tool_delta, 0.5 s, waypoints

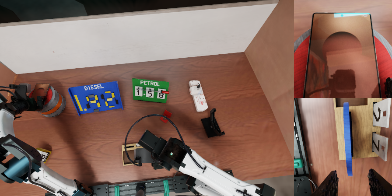R 22 718 81, -19 98 7, -13 -10 99, 34. L -601 730 367, 3 70 71, 100 -1 -4, 95. Camera 878, -2 89 45, 100 2 0

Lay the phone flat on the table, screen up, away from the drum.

R500500500500500500499 L503503505501499500501
